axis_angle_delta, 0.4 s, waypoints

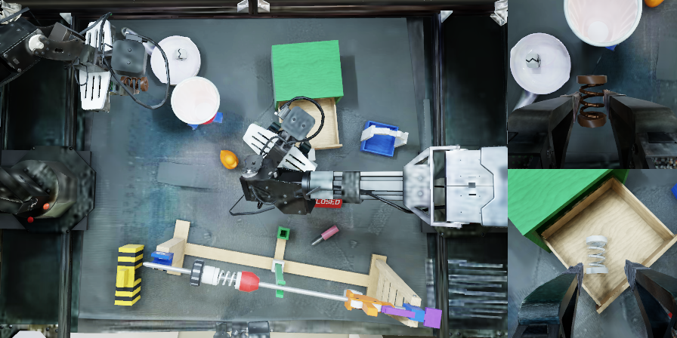R 122 -93 72, 54 -40 -74, -58 -81 2, 39. L 205 228 163, -2 -36 -93, -100 5 0, 20. Camera -9 -22 846, 7 2 -100, 1 -100 -2

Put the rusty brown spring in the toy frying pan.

right position: 1.0 -0.2 -1.0; rotation: -0.01 -0.96 0.27 1.9; gripper: 3.9
left position: 8.1 -3.5 -8.1; rotation: -0.94 0.19 0.26 1.3; gripper: 0.0
